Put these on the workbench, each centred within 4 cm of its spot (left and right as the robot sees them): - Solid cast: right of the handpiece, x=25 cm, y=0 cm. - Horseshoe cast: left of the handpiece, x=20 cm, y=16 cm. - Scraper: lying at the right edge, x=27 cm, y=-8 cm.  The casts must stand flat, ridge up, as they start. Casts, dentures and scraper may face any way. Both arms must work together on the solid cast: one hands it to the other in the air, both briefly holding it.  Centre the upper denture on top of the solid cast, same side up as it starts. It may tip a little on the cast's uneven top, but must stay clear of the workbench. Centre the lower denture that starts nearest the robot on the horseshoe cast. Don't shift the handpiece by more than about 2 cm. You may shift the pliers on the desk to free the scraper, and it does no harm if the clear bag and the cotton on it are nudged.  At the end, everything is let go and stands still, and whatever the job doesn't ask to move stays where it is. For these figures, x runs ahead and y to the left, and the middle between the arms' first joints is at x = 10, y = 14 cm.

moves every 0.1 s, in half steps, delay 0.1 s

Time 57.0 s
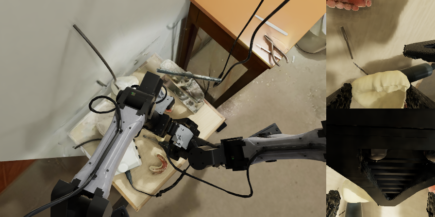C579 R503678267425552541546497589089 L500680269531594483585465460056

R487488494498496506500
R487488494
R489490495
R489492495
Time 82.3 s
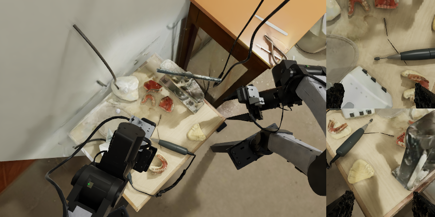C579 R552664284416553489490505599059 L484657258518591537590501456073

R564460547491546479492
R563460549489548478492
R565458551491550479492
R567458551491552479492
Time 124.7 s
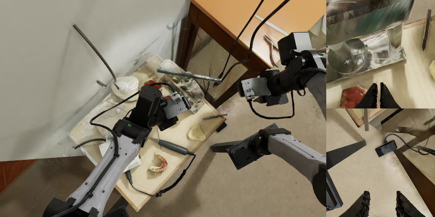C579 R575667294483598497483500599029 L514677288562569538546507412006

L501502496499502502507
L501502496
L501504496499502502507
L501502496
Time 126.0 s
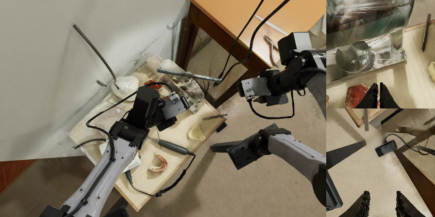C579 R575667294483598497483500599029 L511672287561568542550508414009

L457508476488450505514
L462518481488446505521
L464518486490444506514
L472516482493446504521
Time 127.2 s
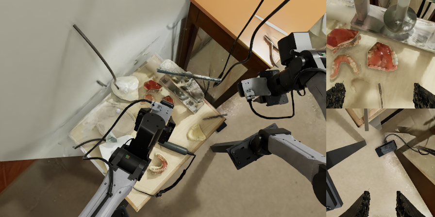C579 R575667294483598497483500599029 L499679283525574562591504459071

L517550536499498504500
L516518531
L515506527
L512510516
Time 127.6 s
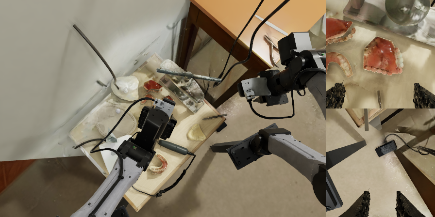C579 R575667294483598497483500599029 L501683286525575562591504459071

L509514511
L508516510
L508518510
L510516509
L510516509
L508518508
L508518510
L508516510
L508518508
L508518508
L508518508
L508518508
L508518508
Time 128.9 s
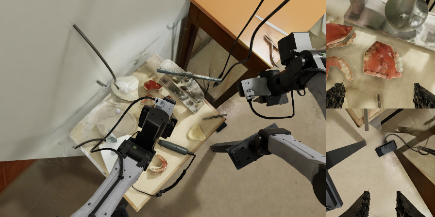C579 R575667294483598497483500599029 L501683286525574562591504459071

L506514508
L502506507
L503500505
L503498503
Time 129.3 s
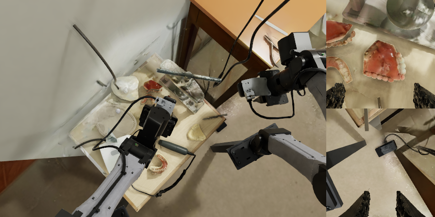C579 R575667294483598497483500599029 L501685287523575562591505460071

L503500503
hold
hold
hold
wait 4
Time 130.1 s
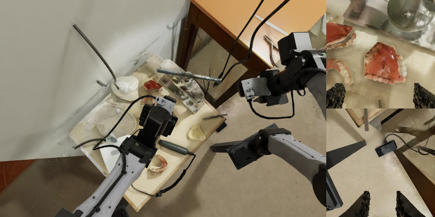C579 R575667294483598497483500599029 L501685288523575562592505460071

hold
L507502498500496500500
L508504500500492500500
L511508499500490500500
L510508501500488500500
L504506501501488498500
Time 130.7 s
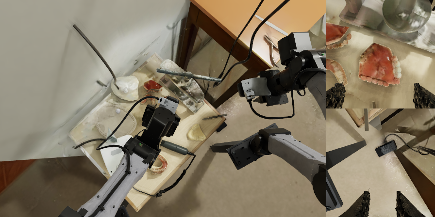C579 R575667294483598497483500599029 L503686287521575563592506462071

L499502502501492498500
L496500501501494498500
L496500501
L496500501
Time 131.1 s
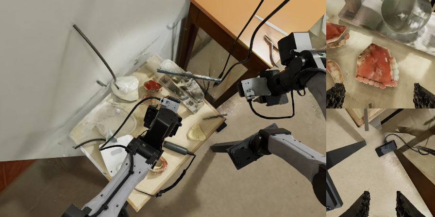C579 R575667294483598497483500599029 L504686287520574564593506464071

hold
hold
hold
hold
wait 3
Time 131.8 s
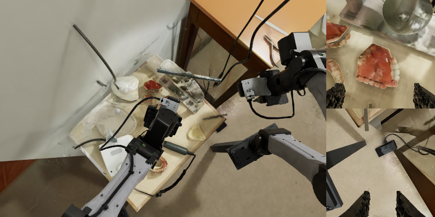C579 R575667294483598497483500599029 L504686288519574564594506465071

L499504504
L502508509
L505514514
L505518518
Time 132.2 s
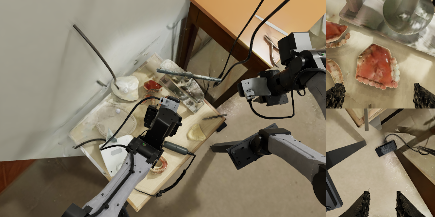C579 R575667294483598497483500599029 L504687288519575564594506465071

L505520520
L506518522
L507518521
L506516522
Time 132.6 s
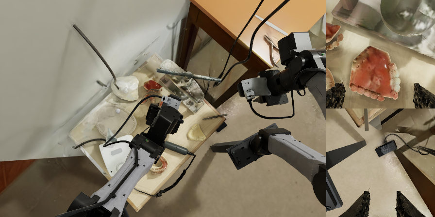C579 R575667294483598497483500599029 L505690290519575563594506465071

L503516519
L501514519
L498508514
L495506509
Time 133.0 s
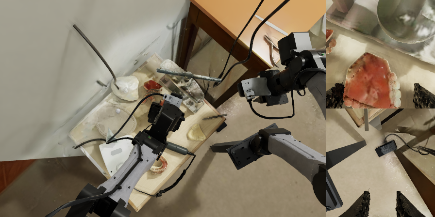C579 R575667294483598497483500599029 L507693293519574564594505465071

L495506505
L493506504
L493506502
L496506501
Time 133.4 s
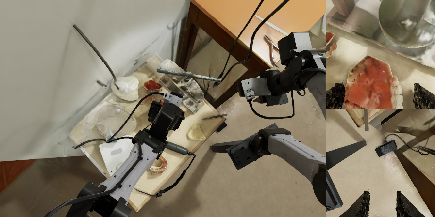C579 R575667294483598497483500599029 L507693293519574565594505466071

L496506501
L496506501
L496506499
L496506499
L496506499
L496506501
L496506501
L496506499
L496506501
L496506501
L496506499
L496506499498502501495
L496506499498502501495
L496506501498502501493
L496506499498502501493
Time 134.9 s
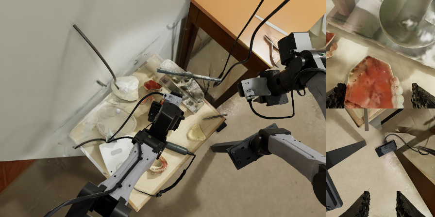C579 R575667294483598497483500599029 L507693293519574565594505466066

L496506499498502501493
L496506499498502501493
L496506499498502501493
L496506499498502501493
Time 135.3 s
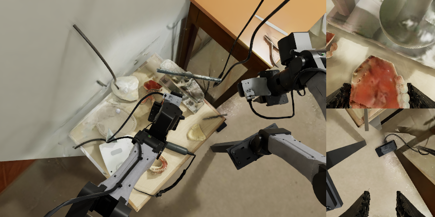C579 R575667294483598497483500599029 L507693294519574565594505466055

L496506499498502501493
L499506498498502501495
L499506498498502501495
L499506496498502501506
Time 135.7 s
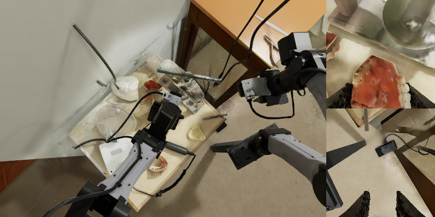C579 R575667294483598497483500599029 L506693294519574565594505466054

L499506496
L499506496
L499506496
L499504496
L499506496
L499506496
L499506496
L499504496
L499506496
L499506496
L499504496
L499506496
L497486489
L493466481495500503500
L492452469
L491438458
L506422448
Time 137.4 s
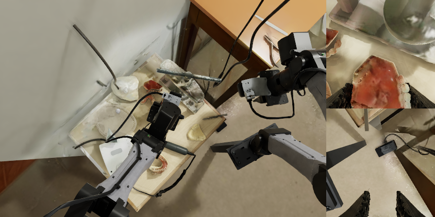C579 R575667294483598497483500599029 L505691292518576563594506466054

L519416437501504498500
L544426421498520499500
L563436407498532501500
L574450404498542501500
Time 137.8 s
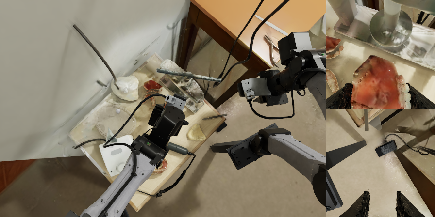C579 R575667294483598497483500599029 L511679285523574563591506459054

L578456403498550501500
L584458407498554499500
L587454410501554496500
L578480426504546495500
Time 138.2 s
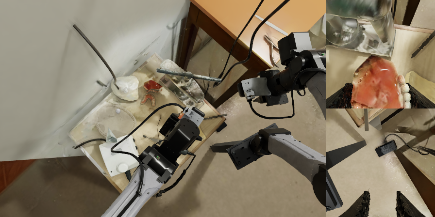C579 R575667294483598497483500599029 L523675274536576555579507439054

L568502442505538491500
L540518459504524493500
L521536470502514494500
L515532477499510496500
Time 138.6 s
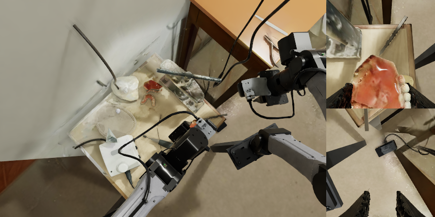C579 R575667294483598497483500599029 L529678269543575550571507430054

L515518481499508496500
L517500484502506494500
L516494486502506494500
L515496483502506494500
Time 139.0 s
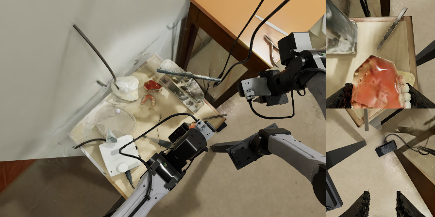C579 R575667294483598497483500599029 L529680268543576549570506429054

L515496483502506494500
L513496483502506494500
L513498483501506496500
L513498483501506496500
L513498483501506496500
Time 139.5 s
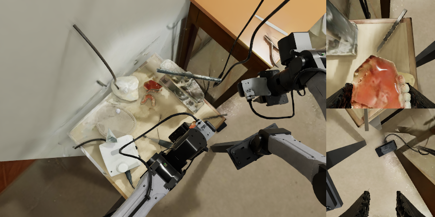C579 R575667294483598497483500599029 L529680268543575550570506429054

L513498483501506496500
L513498483501506496500
L513498483501506496500
L511498484499506496500
L508496488
L504492495
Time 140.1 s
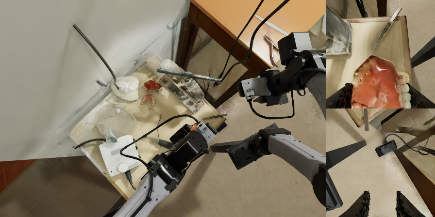C579 R575667294483598497483500599029 L530681267545575548569506428054

L503492497
L503492497
L501492498
L501492498
L501492498
L501492498
L501492498
L501492498
L502490501
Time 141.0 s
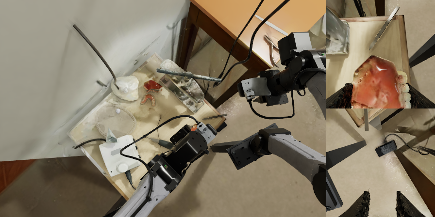C579 R575667294483598497483500599029 L530681266546575547568505427054

L502488501
L502488501
L502488501
L503498503503498497500
L505506504505500497500
L503518503
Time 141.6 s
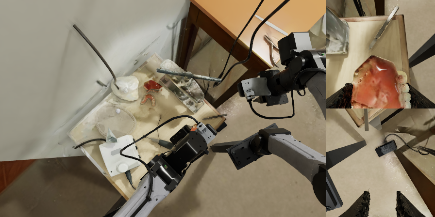C579 R575667294483598497483500599029 L531681266546575548568505427054

L503524503
L501530502
L501534502
L500536500
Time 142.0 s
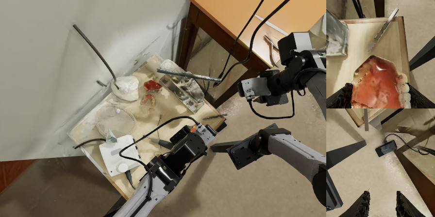C579 R575667294483598497483500599029 L531683266548573549568505427054

L500536500
L500534500497498503500
L498534499
L498532499
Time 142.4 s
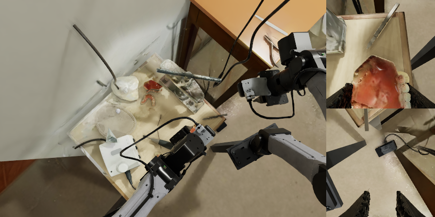C579 R575667294483598497483500599029 L531686266548573549568505427054

L496528499
L498522499
L498520499
L498520499
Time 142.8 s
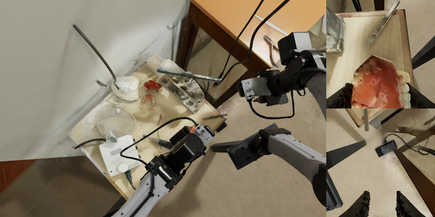C579 R575667294483598497483500599029 L531686266548573549568505427054

L498520499
L498520499
L496520499
L498520499
L496520499
L496520499
L498522499
L496520499
L496520499
L496522499
L496522499
L496522499
L496522499
L496522499496498505500
L497518497
L498510499
L496510499
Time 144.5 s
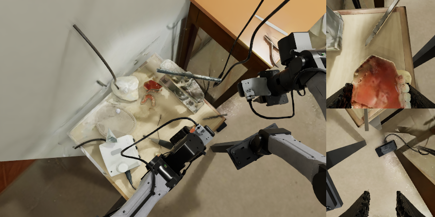C579 R575667294483598497483500599029 L531688266547573549568505427054

L498508499
L498510499
L498508499
L496508499
L496510499
L498510499497498503519
L498508499497498503519
L498508499499498504511
L498506499
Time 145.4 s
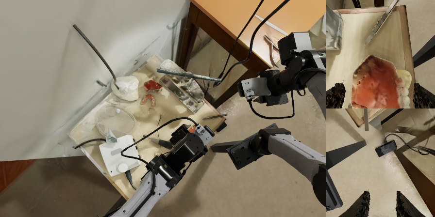C579 R575667294483598497483500599029 L531688266547574549568505427071

L498506499
L496506501
L496506501
L496506501
L496506501
L496506501
L496506501
L496506501
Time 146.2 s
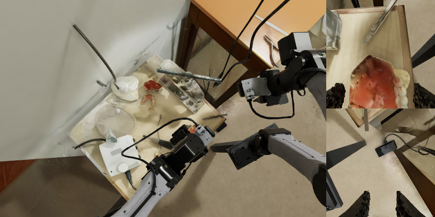C579 R575667294483598497483500599029 L531688266547574548568505427071

L498504501
hold
hold
hold
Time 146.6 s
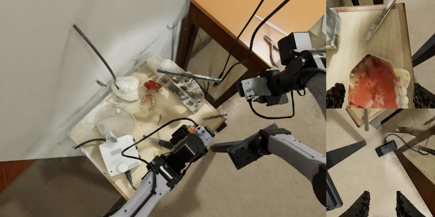C579 R575667294483598497483500599029 L531689266547574548568505426071

hold
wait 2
L494494498
L491486493498500501500
L488476491
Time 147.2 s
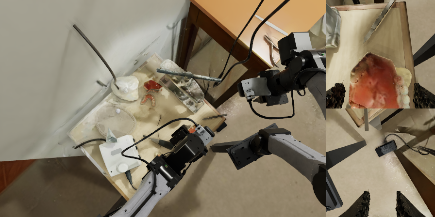C579 R575667294483598497483500599029 L531690265546575548568505427071

L487462488
L485444488501500498500
L485430486501500498500
L475412477
